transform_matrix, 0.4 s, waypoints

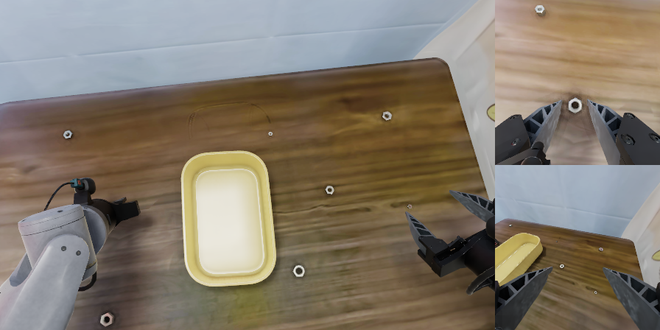R 342 -288 197, 76 24 -61, 28 -96 -3, 78. L 439 250 18, 34 4 -94, 12 -99 0, 39. Camera 297 4 768, 25 -4 -97, -14 -99 0
right matrix: 0.591 0.279 0.757 0.342 0.143 -0.960 0.242 -0.288 0.794 -0.035 -0.607 0.197; gripper: 0.078
left matrix: 0.932 0.118 0.342 0.439 0.110 -0.993 0.044 0.250 0.345 -0.004 -0.939 0.018; gripper: 0.039

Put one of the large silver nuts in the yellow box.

left matrix: 0.932 0.122 0.341 0.438 0.114 -0.993 0.042 0.250 0.343 0.000 -0.939 0.015; gripper: 0.000
